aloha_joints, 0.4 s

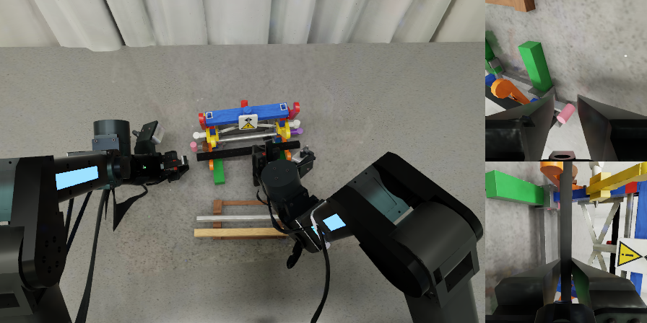R joints 32 136 51 55 14 103, 447 -21 74, 84 24 -48, 49 2 87, 13. L joints -1 133 69 -6 36 -5, 429 147 51, 26 -57 -78, 12 82 -56, 23. Camera 148 36 761, 37 -4 -93, -9 -100 0
[-0.009, 2.323, 1.205, -0.112, 0.621, -0.085, 0.27, 0.554, 2.373, 0.886, 0.967, 0.249, 1.806, 0.15]

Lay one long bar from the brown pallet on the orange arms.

[-0.009, 2.323, 1.205, -0.112, 0.621, -0.085, 0.28, 0.555, 2.376, 0.884, 0.967, 0.254, 1.810, 0.00]
